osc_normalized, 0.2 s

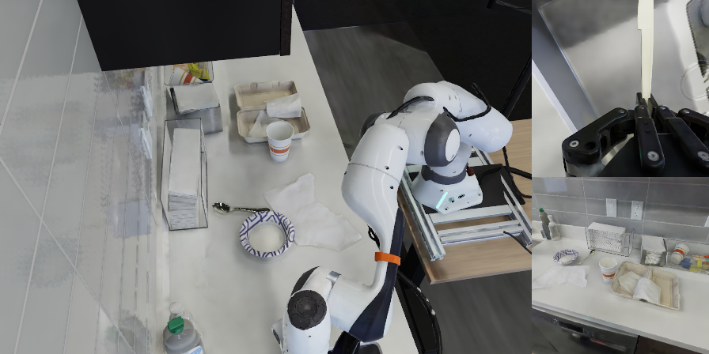R 530 577 193, -4 15 -99, 40 91 12, 7. Camera 651 839 1284, -8 -63 -77, -99 12 0

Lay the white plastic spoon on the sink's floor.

[-0.005, 0.009, -0.042, 0.000, 0.000, 0.000, 1.00]
